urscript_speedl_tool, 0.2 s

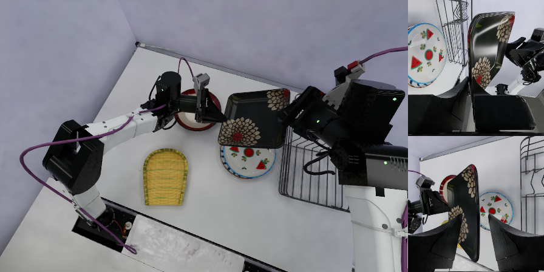R 217 456 221, -10 64 76, 86 44 -26, 49. L 55 557 267, 99 14 -5, 14 -99 0, 7. Camera 748, -1 94 34, 100 1 0

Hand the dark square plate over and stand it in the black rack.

speedl(in_tool([0.000, 0.000, 0.000, 0.00, 0.00, 0.00]), a=5) # right
rq_move(123) # right
speedl(in_tool([0.000, 0.000, 0.000, 0.00, 0.00, 0.00]), a=5) # left
rq_move(255) # left
